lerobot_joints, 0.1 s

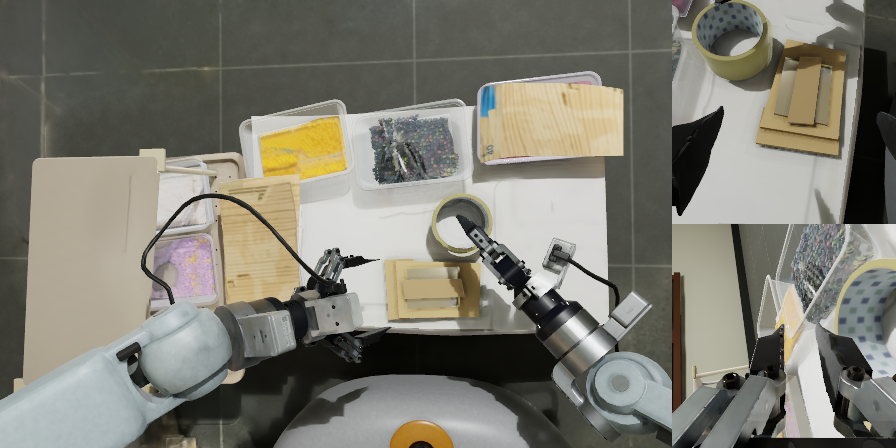R joints -12 34 -75 103 147 22 -22, 452 -61 99, 71 63 -32, -19 -27 -94, 19. L joints -13 -26 78 -114 -51 17 19, 353 54 128, 14 -67 -73, -98 -20 0, 92. Camera 440 4 910, 1 15 -99, -1 -99 -15
{"right_j1.pos": -11.7, "right_j2.pos": 33.9, "right_j3.pos": -75.4, "right_j4.pos": 103.1, "right_j5.pos": 147.0, "right_j6.pos": 21.9, "right_j7.pos": -22.4, "right_grip.pos": 21, "left_j1.pos": -12.7, "left_j2.pos": -26.2, "left_j3.pos": 77.6, "left_j4.pos": -114.3, "left_j5.pos": -50.6, "left_j6.pos": 16.6, "left_j7.pos": 18.6, "left_grip.pos": 100}

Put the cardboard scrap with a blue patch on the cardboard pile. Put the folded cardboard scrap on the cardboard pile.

{"right_j1.pos": -15.0, "right_j2.pos": 32.9, "right_j3.pos": -72.9, "right_j4.pos": 103.6, "right_j5.pos": 147.4, "right_j6.pos": 24.1, "right_j7.pos": -23.8, "right_grip.pos": 23, "left_j1.pos": -11.9, "left_j2.pos": -29.4, "left_j3.pos": 77.9, "left_j4.pos": -112.4, "left_j5.pos": -49.8, "left_j6.pos": 16.2, "left_j7.pos": 18.3, "left_grip.pos": 100}
